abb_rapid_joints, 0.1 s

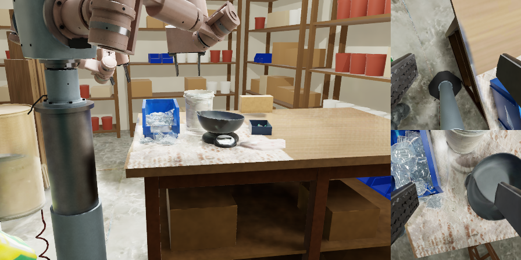R joints -14 96 54 -76 46 122 8, 471 -76 283, 19 15 -97, 71 -70 3, 80. L joints 23 108 58 102 -130 133 9, 421 408 210, 27 -2 -96, 61 -77 19, 82. Camera -337 -1052 387, 63 73 -26, 76 -66 0
T_ROB_R: MoveAbsJ [-14.2,95.6,54.0,-75.6,46.1,122.3,8.1], vmax, fine, tool0;
T_ROB_R: g_MoveTo 80.2;
T_ROB_L: MoveAbsJ [22.6,107.7,57.8,101.9,-129.6,133.0,9.1], vmax, fine, tool0;
T_ROB_L: g_MoveTo 81.6;

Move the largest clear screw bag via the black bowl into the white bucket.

T_ROB_R: MoveAbsJ [-21.1,92.7,42.8,-81.8,48.7,115.1,13.6], vmax, fine, tool0;
T_ROB_R: g_MoveTo 80.1;
